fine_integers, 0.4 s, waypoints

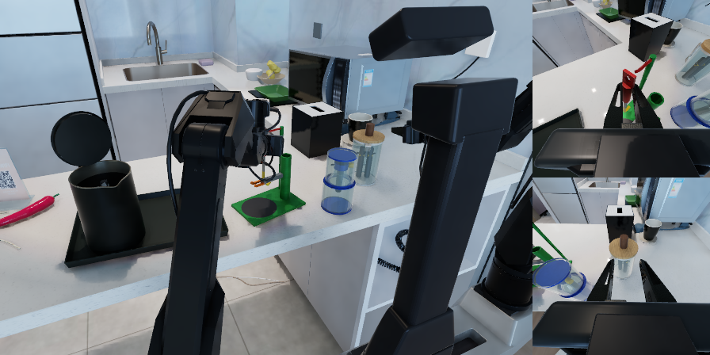R 351 -315 208, 97 0 -26, 0 -100 0, 41. L 488 11 173, 80 -52 -31, -55 -83 -2, 16. Camera -278 333 533, 80 -34 -49, -39 -92 0
35137,-31491,20841,24904,-22,19122,4066,48772,1098,17267,22055,-6807,16113,1585

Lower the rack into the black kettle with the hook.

35156,-31498,20845,24884,4,19138,4172,48801,589,17427,22054,-6792,16123,0
